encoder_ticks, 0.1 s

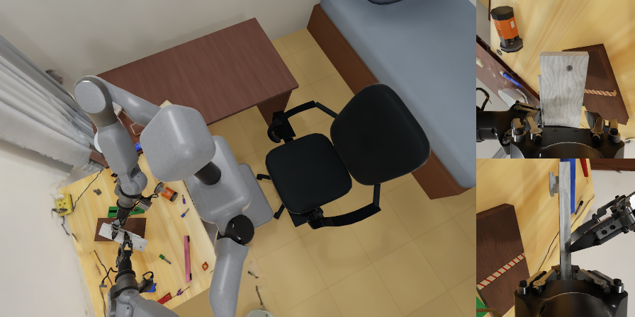R joints -110 -59 63 131 26 -36 11, 485 -3 129, 70 45 -55, 29 53 80, 13. L joints 116 42 -66 -104 61 -20 -33, 449 23 137, 7 -83 -56, 70 44 -56, 71. Camera -7 210 1188, -13 -28 -95, -90 43 0
798,1377,2761,3536,2340,1643,2171,13,3368,2524,1299,862,2738,1817,1671,71

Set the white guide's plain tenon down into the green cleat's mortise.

798,1377,2761,3536,2340,1643,2171,0,3368,2524,1299,862,2738,1817,1671,32
